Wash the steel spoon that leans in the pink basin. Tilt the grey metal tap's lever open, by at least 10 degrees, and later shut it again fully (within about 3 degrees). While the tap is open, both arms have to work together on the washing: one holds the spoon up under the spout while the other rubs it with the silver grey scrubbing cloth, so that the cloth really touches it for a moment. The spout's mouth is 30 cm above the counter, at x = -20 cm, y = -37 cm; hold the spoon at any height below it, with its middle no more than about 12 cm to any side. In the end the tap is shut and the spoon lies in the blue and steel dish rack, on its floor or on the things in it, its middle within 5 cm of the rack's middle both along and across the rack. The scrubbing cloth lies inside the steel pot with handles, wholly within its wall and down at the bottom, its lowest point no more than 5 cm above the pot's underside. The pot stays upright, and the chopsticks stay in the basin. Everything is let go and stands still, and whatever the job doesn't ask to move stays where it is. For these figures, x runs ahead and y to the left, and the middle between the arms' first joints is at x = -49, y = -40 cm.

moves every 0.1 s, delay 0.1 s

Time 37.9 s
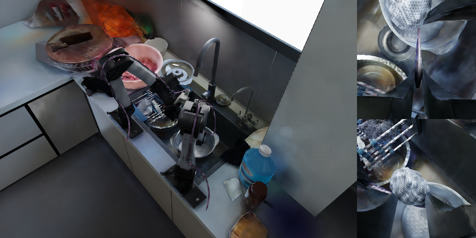C551 R519778472489539592598520503044 L496779477557573462472474407012

R508480495500501499500 L497498503502497500490
R514468493501502498500 L494496505503494500490
R521465488499504496500 L487493510506487501490
R527469483497506495500 L479493512507481502490
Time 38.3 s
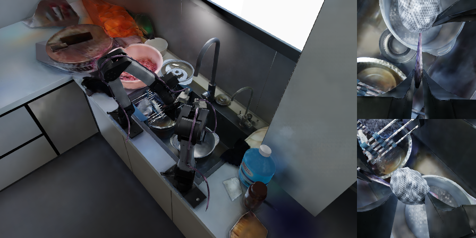C551 R518776467487546588597522503044 L496776477560571464471477407012

R533477482495508491500 L471493513507475504490
R537478486496509487500 L463499512506472507490
R534492493494508486500 L460502512505470509490
R533503499493509485500 L461504514505470509490
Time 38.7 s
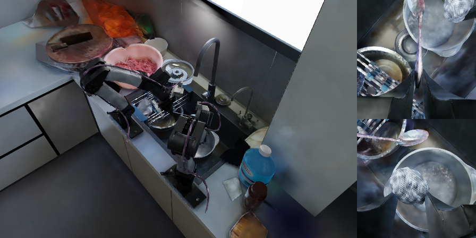C551 R520778454489562578597523496044 L492767481571569485489490401012

R530500506497508486500 L469510511503476510490
R525510509495507488500 L472513511502478509490
R520517512494506489500 L471514509501479510490
R516525513492505490500 L470512509502479509490
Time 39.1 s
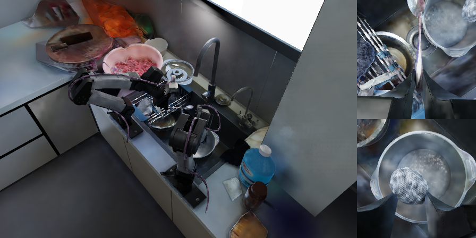C551 R522785450495572570598516490044 L486762484572569504510496401012

R518511516496505490500 L476513507501483508490
R519511518498506490500 L476514511501482508490
R519515521498506490500 L473515513500480508490
R517522518496506491500 L472515515500479508490
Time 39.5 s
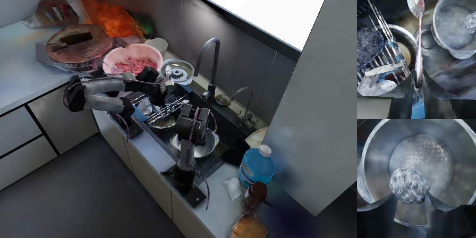C551 R521796449497580560599512490044 L482759487571568517524499403012

R517526517497506491500 L470516521500475508490
R519526520499506491500 L467519526499472508490
R519515520501506492500 L471520521498477508490
R518510519502506493500 L470522521497477508490
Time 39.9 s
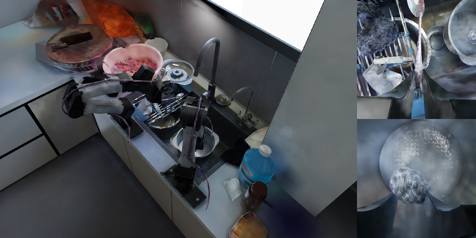C551 R521808448498586551599509489044 L477758493567567533543501410012

R519507522504505493500 L467524522496475508490
R518504522504505493500 L467528523495474509490
R517499519504505494500 L470533521494476509490
R517493521506505493500 L477539515493482509490
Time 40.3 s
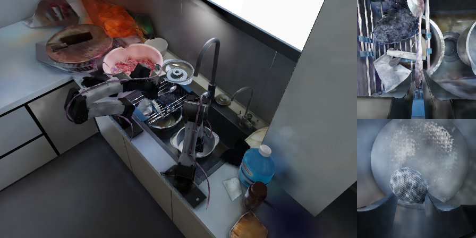C551 R521814447499588548599508488044 L471759501558567546562501422012

R517491523507505493500 L481542508492487510490
R517491521506504494500 L483541502492491510490
R517492520506504494500 L484536499493492509490
R517491520506504494500 L484533498494493509490
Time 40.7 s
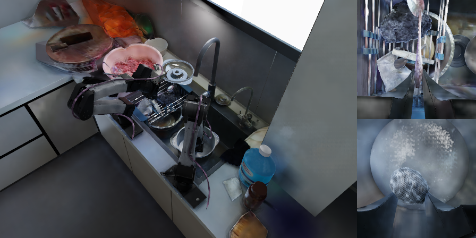C551 R521814448500587549599507488044 L470766505552570550569500428012

R515493516504504495500 L485531497494494509490
R510496508502503497500 L485530496494494509490
R506497504502502498500 L484530495494494508490
R503498502 L484529495494495508490
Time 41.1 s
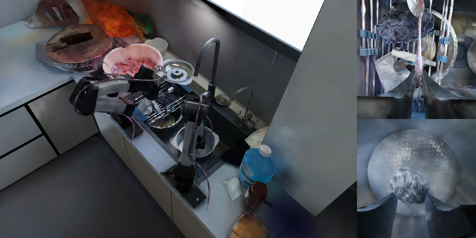C551 R524812452505585552599503486043 L470769506550571549570500428012

L484527494494495508490
L484526494494495508490
L484525494495495508490
L484523493495495507490
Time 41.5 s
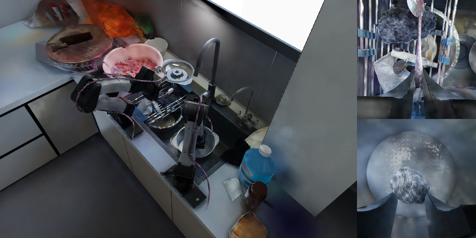C551 R525812453506585553599502485043 L470771507549572549570500429012

L484522492495496507490
L484520493495496507490
L484520493495495507490
L484520493495495507490
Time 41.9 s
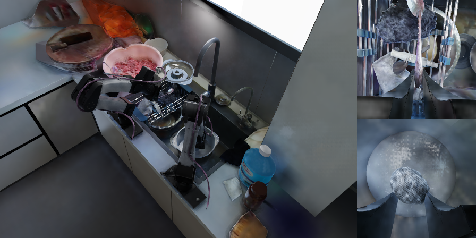C551 R525812453506585553599502485043 L470772507549573549571500429012

L484519493496496507490
L487515494497496506490
L491509497498497504490
L494505498498498502490
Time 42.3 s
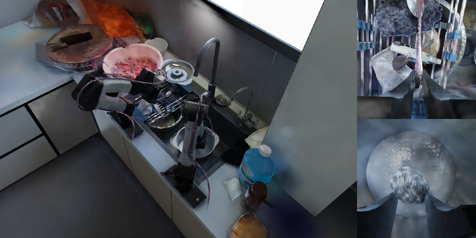C551 R525812453506585553599502485043 L468776506545576548572501431012

L497503498
L499502498
hold
hold
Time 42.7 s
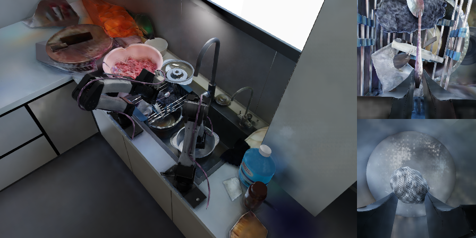C551 R525812453506585553599502485043 L467777506543577548573501432012

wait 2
R499502499 L501501500
R499503499 L501503500
R499509498 L503506501
R498515496 L505508503501500500490
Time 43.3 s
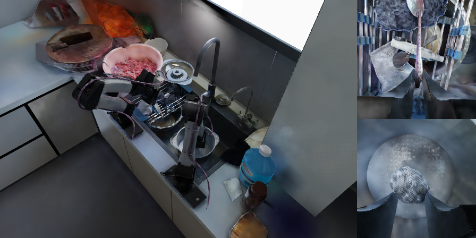C551 R525811454507583555599502485043 L466778505542578547573501432012

R496522493496500501500 L506511504
R495528491495500502500 L506515503501499500490
R495526494496500501500 L504516502
R496523496497499501500 L502516500499498502490
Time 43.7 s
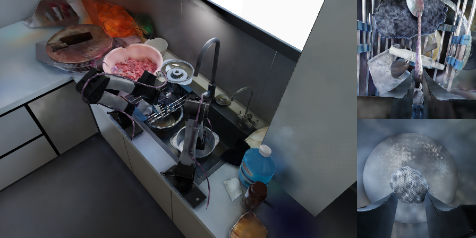C551 R525816453507583555599502484043 L469781508543576549574501432012

R497518499 L499513498498499502490
R497514501 L498511498499499502490
R497510501 L497508498
R497508501 L497505498
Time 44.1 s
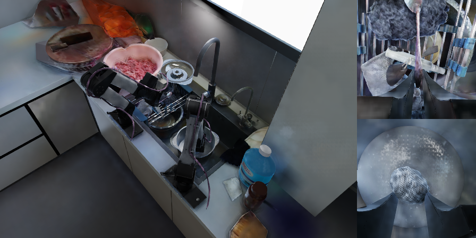C551 R525820453507584554599503484043 L470784508542577548574501433012

R498508501499499500535 L497504498499499502514
R498508501499499500535 L497503498500499502513
R497508500498499500521 L497503498500499502510
R498506499
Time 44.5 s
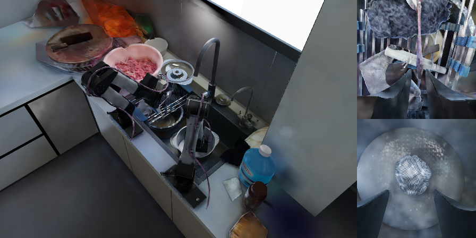C551 R525821453507584554599502484077 L469785507541578548574502433024

R498503499
R498502498
R498502498
R499495499 L500496500
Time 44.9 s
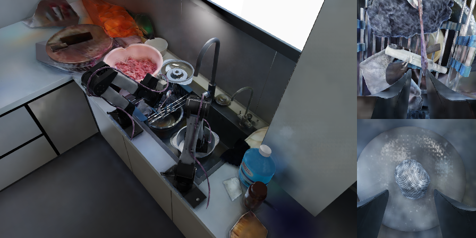C551 R525821453507584554599502484077 L469786507540578548575503434024

R499488499 L500492500
R500469502 L502479502
R502449508504500499500 L506467505502500497500
R503432512507501499500 L509451509504500495500
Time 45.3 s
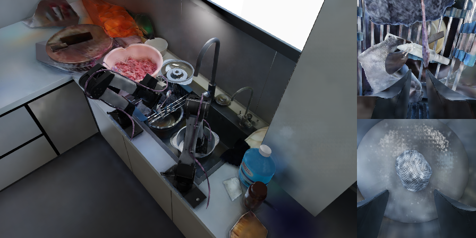C551 R524818450505587548599503484077 L465785504536582545575503434024

R502428511508501499500 L511440511506500493500
R501433512512504500500 L509436509507500492540
R501439516515506500500 L506436506506500493540
R500449517518508502460 L504446505505500494540
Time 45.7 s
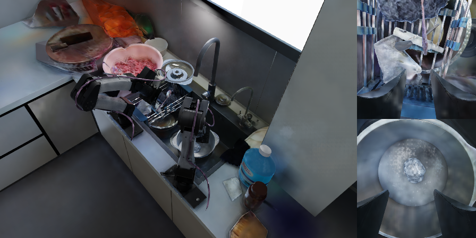C551 R525797455507583556598503483077 L464772502536582544575503434052

R499456517520510503460 L505454506505500494525
R499460517521512504460 L506467507505501494517
R498461517522513505461 L507477507504501495500
R499461518522513505471 L507482507504501495500
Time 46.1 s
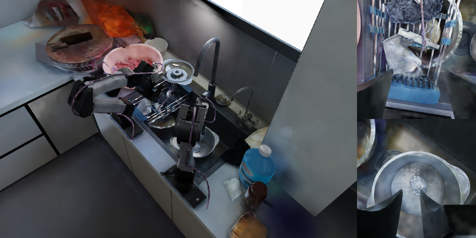C551 R525783463512568572596510475018 L463762502538580546575503434087

R500461517522513505494 L506483507504501496500
R501462517521513505500 L506483507504501496500
R503463517520513505500 L506483507503501496500
R507468519515511504500 L506486505503501497500
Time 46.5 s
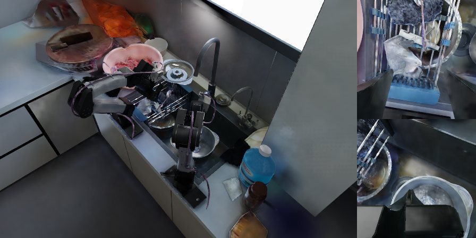C551 R525771472519549585592520468000 L464760503539579548575503434087

R510474519511509503500 L504492502
R511473521510507501500 L502497500
R508478518508504500500
R508485515505503500500
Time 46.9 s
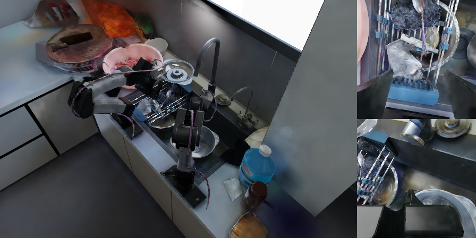C551 R526764478525540588589527463000 L464758504540577549575503434087

R508488514503502500500
R509486515503501500500
R509487513
R508490511
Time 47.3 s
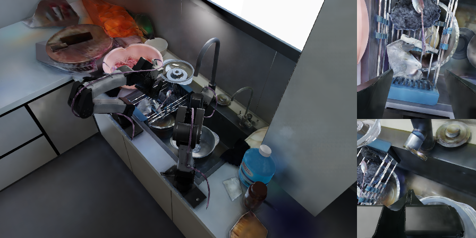C551 R527762482526538589588528462000 L464758504540577549575503434087

R508491509
R509491509
R509490509
R508491509
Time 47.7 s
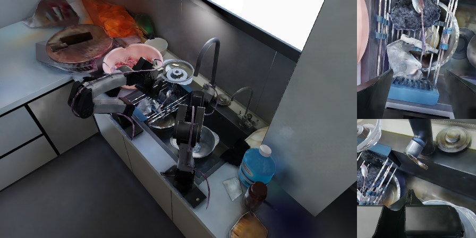C551 R529761484526538589588528462000 L464758504540577549575503434087

R506493506
R505494504
R505494502
R505494502
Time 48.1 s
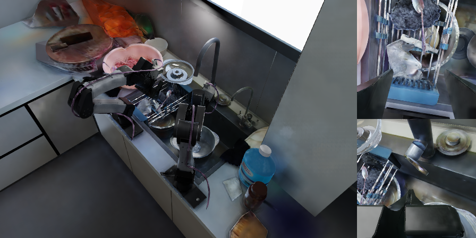C551 R529760486526538589588528462000 L464758504540577549575503434087

R505494502
R505494502
R504494502
R502496501
R501497501
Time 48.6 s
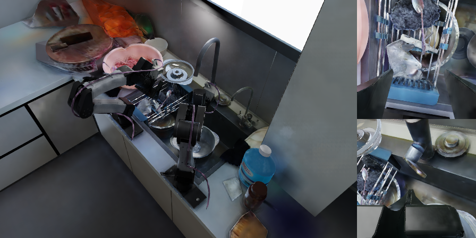C551 R530759486526538589588529462000 L465758504540577549575503434087

R501498500
R501498500
R501498500
hold
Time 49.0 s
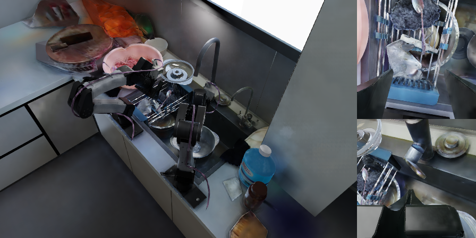C551 R530759486526538589588528462000 L465758504540577549575503434087

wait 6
R502497501
R505496502
R512494505
R516493507
R519493508
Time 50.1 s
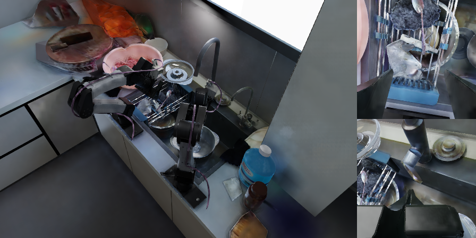C551 R533757487527537589588528462000 L465758504540577549575503434087

R519496508
R518500508
R518501508
R515503508
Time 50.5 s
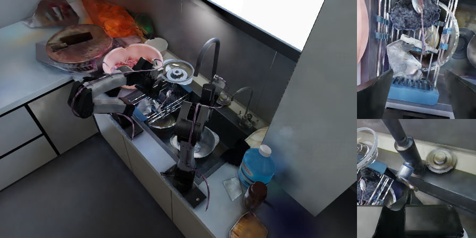C551 R541753490527535589588529462000 L465758504540577549575503434087

R513504508
R508506505
R504508503
R495509494
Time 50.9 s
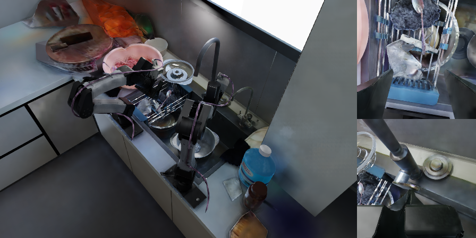C551 R545751492526536590588529463000 L465758504540577549575503434087

R489509486
R483509478498501501540
R480508473498501501540
R481505475499501500540
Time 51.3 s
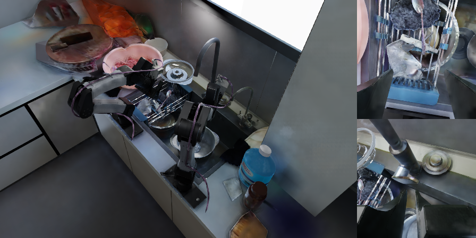C551 R543752488526536589588529463026 L465758504540577549575503434087

R481507479499501501540
R485510484498501501540
R487511486498501502522
R488511486498501502506
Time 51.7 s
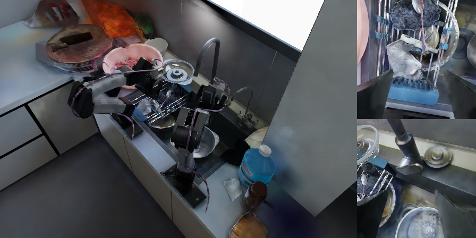C551 R539751483527535590589528463084 L465758504540577549575503434087

R488511486498501502500
R487510487
R487511487498501502500
R488512487498501502500
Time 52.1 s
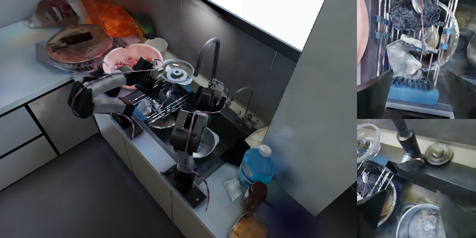C551 R537750481527535590589528463086 L465758504540577549575503434087

R490512488497501502500
R491512490497501502500
R492512492498501502500
R493513492497501502500
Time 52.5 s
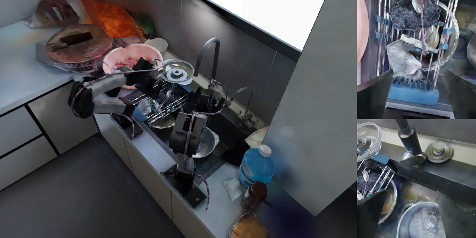C551 R536750479527534590589527463086 L465758504540577549575503434087

R493513492497501503500
R493511493498500502500
R493511494498500502500
R495509495
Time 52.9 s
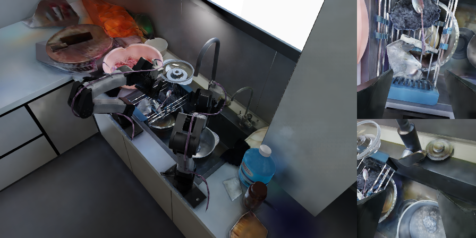C551 R535752478527536589588528462086 L465758504540577549575503434087

R497504497
R499502499
hold
hold
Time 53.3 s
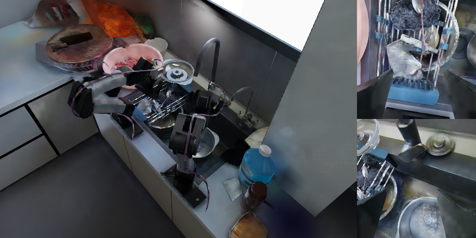C551 R534753477527537589588528462086 L465758504540577549575503434087

hold
hold
hold
hold
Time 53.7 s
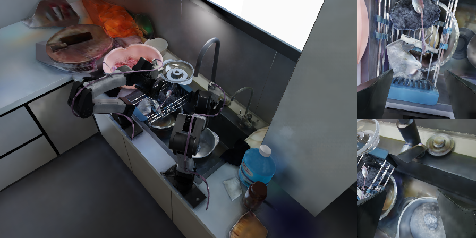C551 R534753477527537589588528462086 L465758504540577549575503434087

hold
hold
hold
hold
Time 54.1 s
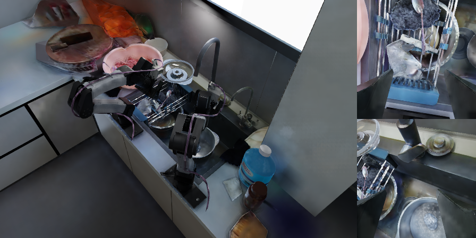C551 R534753477527537589588528462086 L465758504540577549575503434087

hold
hold
hold
hold
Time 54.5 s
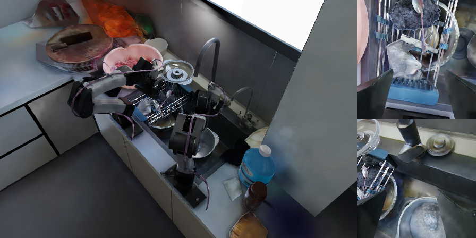C551 R534753477527537589588528462086 L465758504540577549575503434087

done
